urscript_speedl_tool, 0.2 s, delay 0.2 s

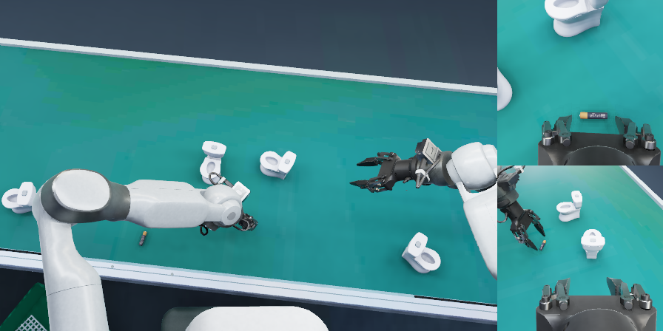R 303 1023 455, -59 77 26, 41 0 91, 58. L 14 1236 410, 21 94 26, 77 0 -64, 67. Camera 1262, 2 91 42, 100 -2 0

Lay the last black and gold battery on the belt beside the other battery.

speedl(in_tool([0.000, 0.000, 0.000, 0.00, 0.00, 0.00]), a=5) # right
rq_move(89) # right
speedl(in_tool([-0.002, -0.001, 0.024, -0.03, 0.02, 0.03]), a=5) # left
rq_move(103) # left
